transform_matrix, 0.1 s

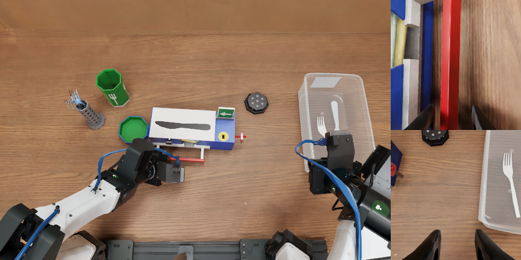R 209 -318 213, 57 5 -82, 9 -100 0, 30. L 266 60 31, 45 -45 -77, -85 6 -53, 31. Camera 53 -32 861, 35 1 -94, -1 -100 -1
right matrix: 0.820 0.085 0.566 0.209 0.070 -0.996 0.048 -0.318 0.568 0.001 -0.823 0.213; gripper: 0.030
left matrix: -0.286 -0.847 0.449 0.266 -0.889 0.060 -0.453 0.060 0.357 -0.529 -0.770 0.031; gripper: 0.031

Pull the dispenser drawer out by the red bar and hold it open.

right matrix: 0.820 0.086 0.565 0.209 0.071 -0.996 0.049 -0.318 0.567 0.000 -0.823 0.213
left matrix: -0.287 -0.844 0.453 0.268 -0.888 0.057 -0.456 0.059 0.359 -0.533 -0.766 0.033
